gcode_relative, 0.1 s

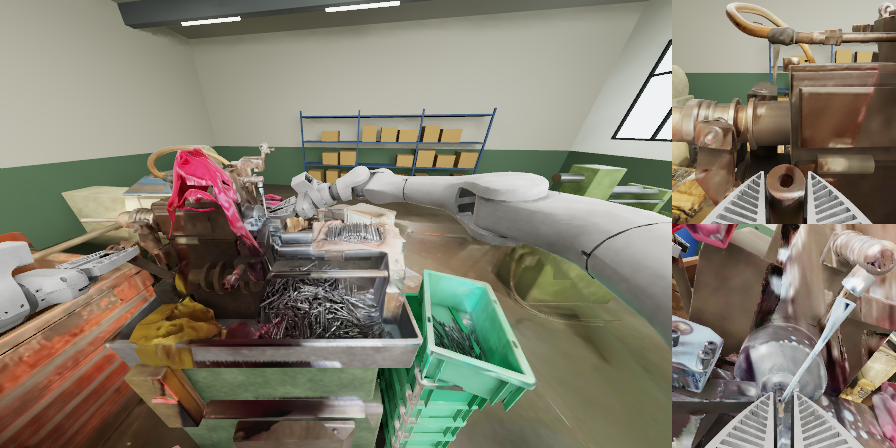R 677 256 91, 18 91 -38, 91 0 42, 12. L 461 577 77, 99 0 -15, 0 -100 -1, 29. Base. Camera 57 24 359, 89 1 -45, 1 -100 0

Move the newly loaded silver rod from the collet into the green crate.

T1 G91 G1 X1.0 Y1.0 Z-1.3 A0.0 B0.0 C0.0 S12.8
T2 G91 G1 X0.0 Y0.0 Z0.0 A0.0 B0.0 C0.0 S0.0
